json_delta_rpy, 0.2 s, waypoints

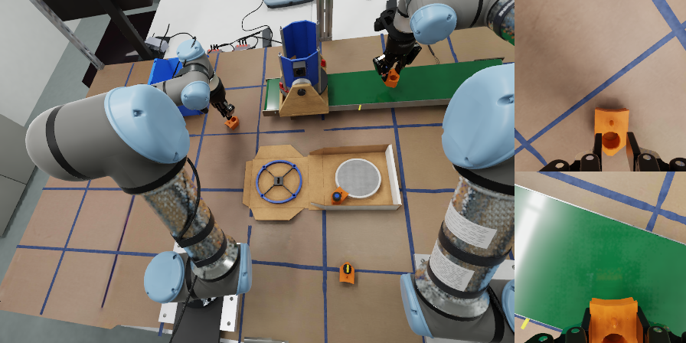R 668 -219 136, -1 0 -100, 35 -94 0, 39. L 594 358 73, 0 0 -100, 59 81 0, 25. Camera -2 2 859, 40 24 -89, 9 -97 -22

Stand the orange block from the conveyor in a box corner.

{"right": {"position": {"x": 0.9, "y": 0.0, "z": 25.6}, "rotation": {"roll": 0.0, "pitch": -0.4, "yaw": 0.0}, "grip": 0.00}, "left": {"position": {"x": -0.1, "y": 0.0, "z": 0.0}}}
